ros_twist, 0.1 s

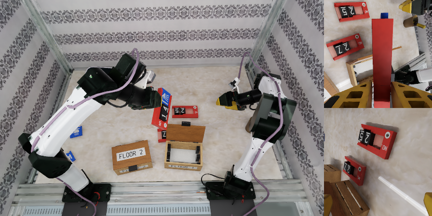R 355 -313 130, 15 76 -64, 28 -65 -71, 91. L 226 -8 335, 22 -59 -78, -27 -81 53, 16. Camera -167 -41 893, 56 2 -83, -1 -100 -3

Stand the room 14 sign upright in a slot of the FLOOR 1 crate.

right_twist: {linear: {x: -0.003, y: 0.009, z: 0.001}, angular: {x: 0.01, y: 0.02, z: 0.03}}
right_gripper: {position: 0.091}
left_twist: {linear: {x: -0.068, y: -0.081, z: -0.022}, angular: {x: 0.20, y: -0.25, z: -0.68}}
left_gripper: {position: 0.000}
